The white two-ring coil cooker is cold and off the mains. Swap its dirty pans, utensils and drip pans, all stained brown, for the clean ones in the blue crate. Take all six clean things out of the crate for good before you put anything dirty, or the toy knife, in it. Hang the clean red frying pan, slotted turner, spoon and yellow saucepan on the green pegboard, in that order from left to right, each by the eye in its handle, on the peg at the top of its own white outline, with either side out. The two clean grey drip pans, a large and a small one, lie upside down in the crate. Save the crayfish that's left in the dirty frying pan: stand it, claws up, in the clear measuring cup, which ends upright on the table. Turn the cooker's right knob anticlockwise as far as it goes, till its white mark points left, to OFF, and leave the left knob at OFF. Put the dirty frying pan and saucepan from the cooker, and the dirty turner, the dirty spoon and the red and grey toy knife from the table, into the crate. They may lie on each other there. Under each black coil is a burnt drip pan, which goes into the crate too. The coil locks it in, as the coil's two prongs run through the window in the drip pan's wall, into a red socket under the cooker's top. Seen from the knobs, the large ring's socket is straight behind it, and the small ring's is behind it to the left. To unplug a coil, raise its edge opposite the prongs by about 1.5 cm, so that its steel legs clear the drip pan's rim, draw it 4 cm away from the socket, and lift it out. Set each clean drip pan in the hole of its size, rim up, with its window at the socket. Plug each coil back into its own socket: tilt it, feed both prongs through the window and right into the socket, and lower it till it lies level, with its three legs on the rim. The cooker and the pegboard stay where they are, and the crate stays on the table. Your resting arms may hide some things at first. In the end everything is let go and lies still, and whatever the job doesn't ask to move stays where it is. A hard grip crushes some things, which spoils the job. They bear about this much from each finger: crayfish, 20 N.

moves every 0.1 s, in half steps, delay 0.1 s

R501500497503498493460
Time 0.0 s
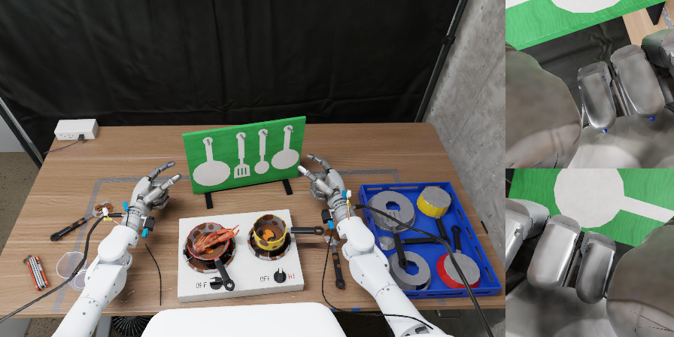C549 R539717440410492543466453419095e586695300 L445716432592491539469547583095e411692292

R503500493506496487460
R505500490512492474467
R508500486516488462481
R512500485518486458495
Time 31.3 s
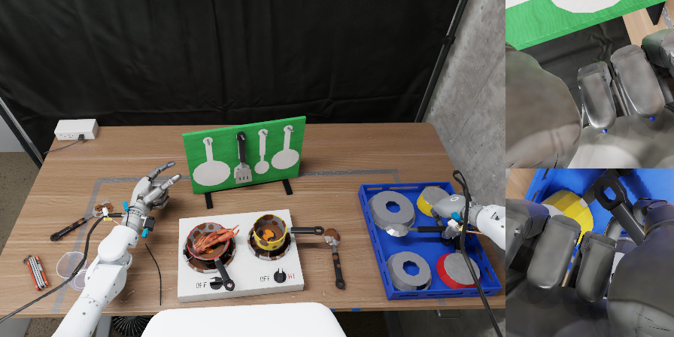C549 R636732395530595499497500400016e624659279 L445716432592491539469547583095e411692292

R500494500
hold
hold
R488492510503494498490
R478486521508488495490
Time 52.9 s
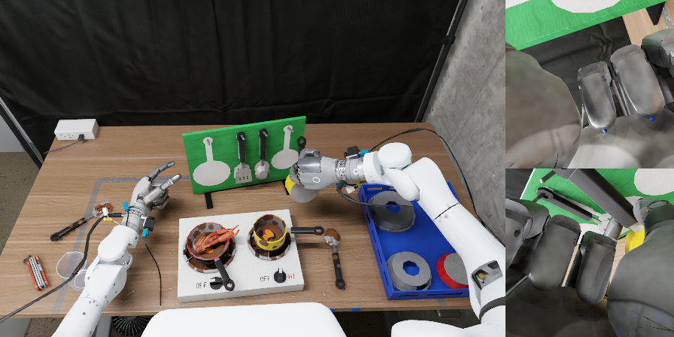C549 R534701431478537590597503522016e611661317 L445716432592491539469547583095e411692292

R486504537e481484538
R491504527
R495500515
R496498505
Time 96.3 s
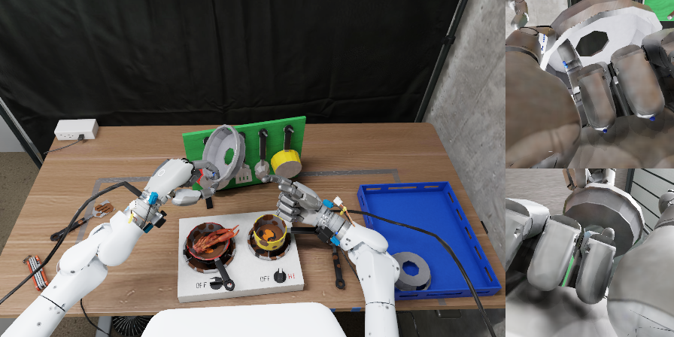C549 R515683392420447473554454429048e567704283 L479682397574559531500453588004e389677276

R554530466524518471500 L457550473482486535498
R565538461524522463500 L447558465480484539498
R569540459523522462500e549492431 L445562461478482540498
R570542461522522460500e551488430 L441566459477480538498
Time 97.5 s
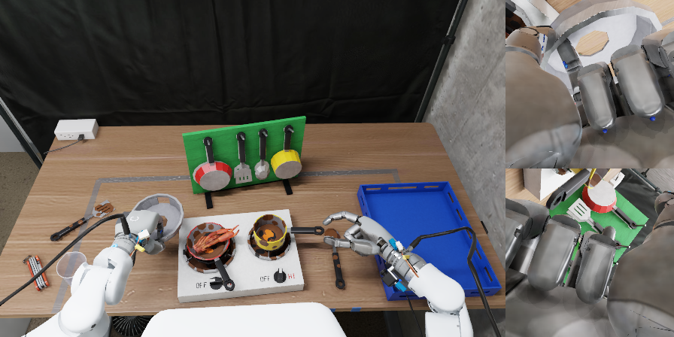C549 R552708374408538507483476404048e582696248 L438723376500599513464488593004e381664263

R565546471509520454500 L453590459487470506498e529552489
R566544473506522456500e500470436 L472588470491480501498e529550482
R567542475506522456500e494470438 L485582483494490501498
R566544473501524457500 L494566490
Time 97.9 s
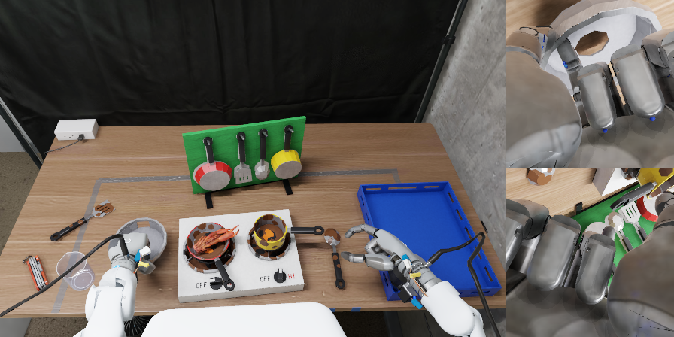C549 R565717370428566523463492408048e581691236 L431739371496600508451491587004e385672261

R568542474501526460500 L497552495
R569536475497528462500 L498534497
R571534477491532463500 L498524497
R567524479487534468500 L499512498
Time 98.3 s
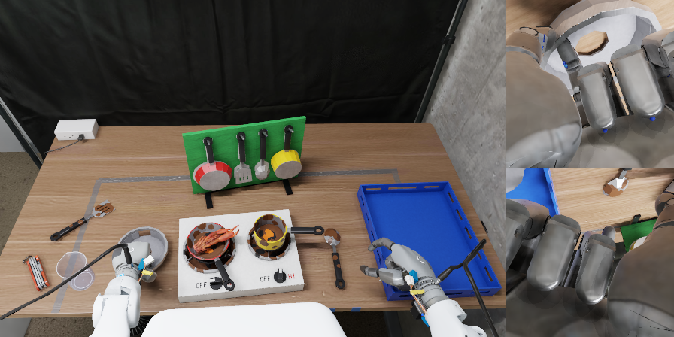C549 R581727366458585533443504418048e575688227 L431746371495600507451491587004e387675261

R562520482484536475500 L499506498
R557514485479536478500 L499504498
R552508489477536482500 L499504498
R546496497476536484500 L499504498
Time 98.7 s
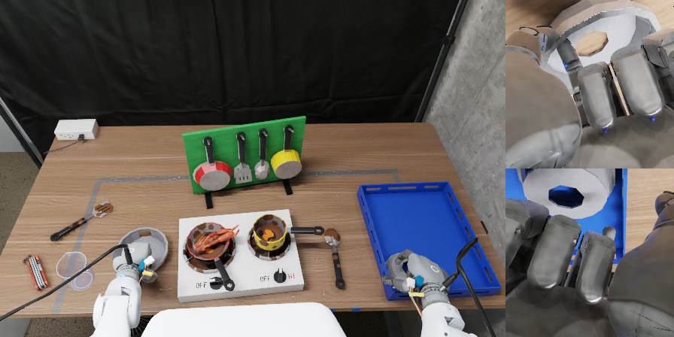C549 R596731361484595526424505435048e569690227 L431746371495600507451491587004e388675260

R542494499474534488500 L498504497
R535488506474530493500e523546585 L499504498
R536488508473530491500e528544598
R525490513481522493500
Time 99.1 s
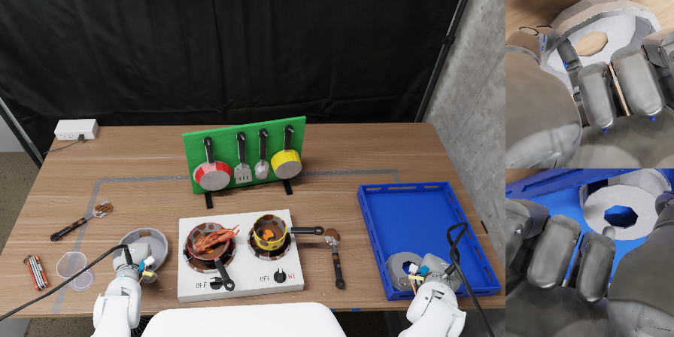C549 R608731357499600504410501456048e569696239 L431746371495600507451492587004e388675260

R507494519490512499500
R505498508494506499500
R503496508
hold
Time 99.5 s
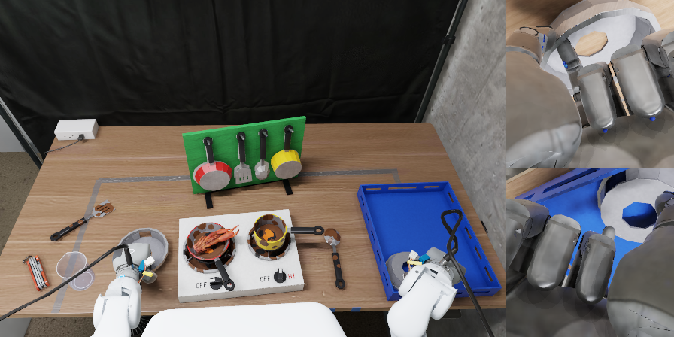C549 R609731360500600500408500461048e571700248 L431746371495600507451492587004e388675260

hold
hold
L500500500500500500516
L500500500500500500516
L500500500500500500510
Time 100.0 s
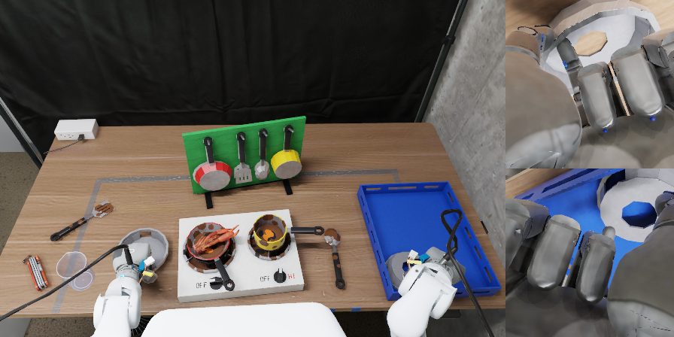C549 R609731360500600500408500461048e571700249 L431746371495600507451491587014e388675260

hold
hold
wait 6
R505504508
R511508517
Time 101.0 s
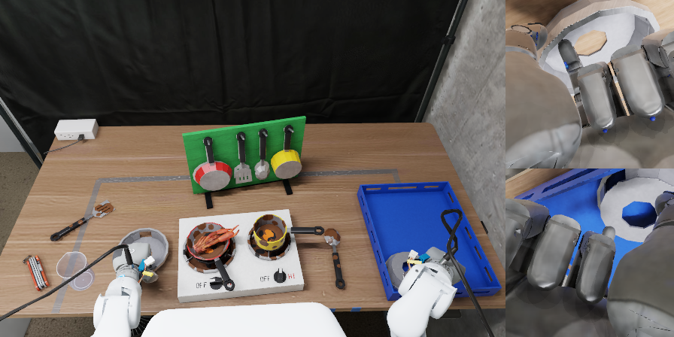C549 R609731360500600500408500461048e571701250 L431746371495600507451491587016e388675260

R525516536
R537520552
R544524555502502499500
R544526555
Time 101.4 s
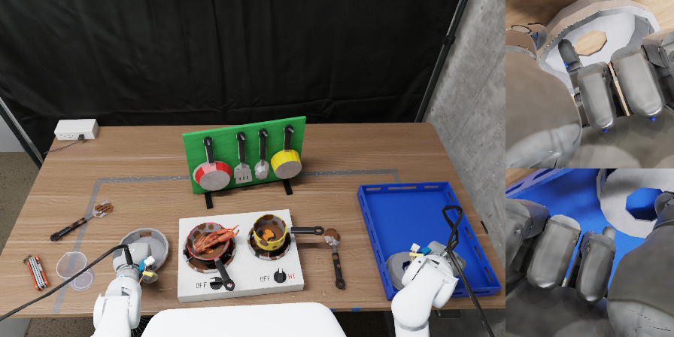C549 R615735369500600500408500461048e573702256 L431746371495600507451491587016e388675260

R530534540
R519536526
R507536512
R502534503
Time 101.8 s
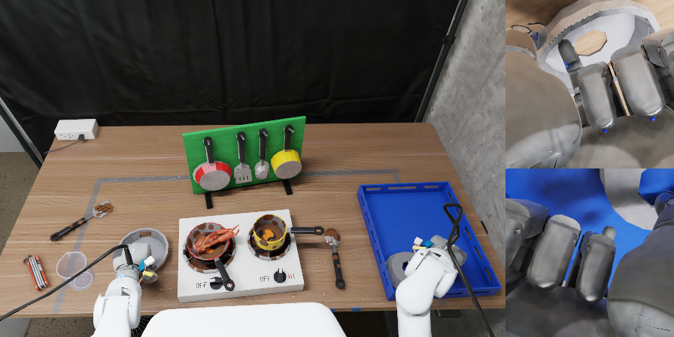C549 R619742375500600500408501461048e574703262 L431746371495600507451491587016e388675260

R497524499
R496514498
R497508499500500500460
R497504499500500500460
